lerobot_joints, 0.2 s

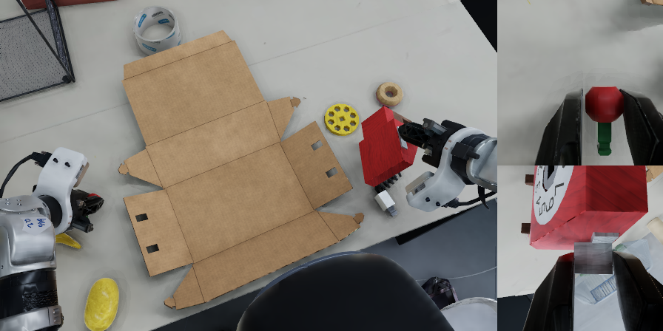R joints 22 -70 -43 -27 -34 -33 50, 250 -271 137, 70 7 -72, 45 74 51, 21. L joints -58 54 -28 26 -13 52 -61, 361 212 37, 33 -36 -87, -67 -74 5, 22. Camera 94 45 674, 34 -13 -93, -36 -93 0
{"right_j1.pos": 22.2, "right_j2.pos": -70.1, "right_j3.pos": -43.4, "right_j4.pos": -26.6, "right_j5.pos": -33.9, "right_j6.pos": -33.2, "right_j7.pos": 50.5, "right_grip.pos": 25, "left_j1.pos": -58.4, "left_j2.pos": 54.1, "left_j3.pos": -27.6, "left_j4.pos": 26.2, "left_j5.pos": -12.7, "left_j6.pos": 52.5, "left_j7.pos": -60.7, "left_grip.pos": 26}

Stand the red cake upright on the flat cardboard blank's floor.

{"right_j1.pos": 12.5, "right_j2.pos": -73.6, "right_j3.pos": -33.8, "right_j4.pos": -22.6, "right_j5.pos": -20.7, "right_j6.pos": -23.8, "right_j7.pos": 46.8, "right_grip.pos": 0, "left_j1.pos": -51.1, "left_j2.pos": 58.9, "left_j3.pos": -23.0, "left_j4.pos": 17.7, "left_j5.pos": -16.3, "left_j6.pos": 50.2, "left_j7.pos": -61.8, "left_grip.pos": 0}
